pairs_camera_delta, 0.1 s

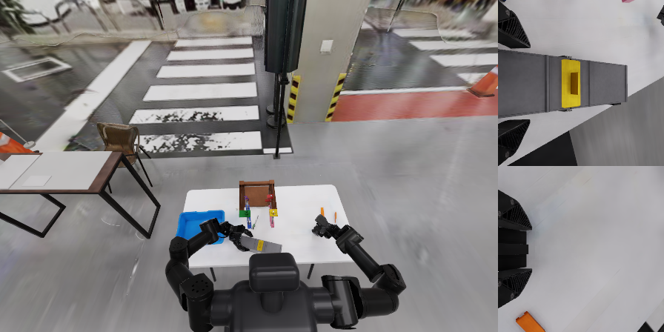R 452 417 1363, -22 17 96, 67 -69 27, 47. L 11 506 1317, 71 58 41, -25 74 -62, 83. Camera 1376, -3 -65 -76

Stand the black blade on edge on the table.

R: position x=-5 y=+9 z=-2 rotation rx=+5.1 ry=-1.8 rz=+7.2 grip=-44 | L: position x=+0 y=+0 z=+0 rotation rx=+0.0 ry=+0.0 rz=+0.0 grip=+1
